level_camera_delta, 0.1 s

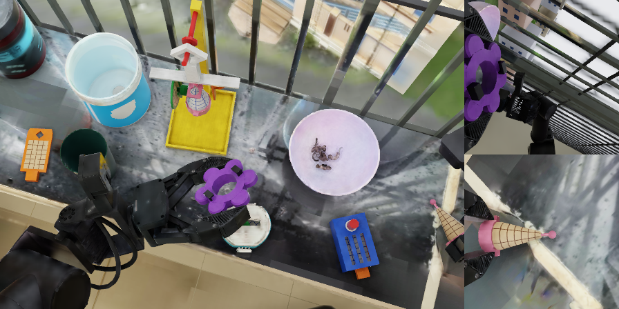R 389 863 100, 9 98 -19, 89 1 46, 39. L 19 726 170, 96 -15 24, 14 -49 -86, 86. Camera 891, 0 96 29, 100 0 0

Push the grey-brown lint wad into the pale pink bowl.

R500500500500500500461 L500500500500500500459
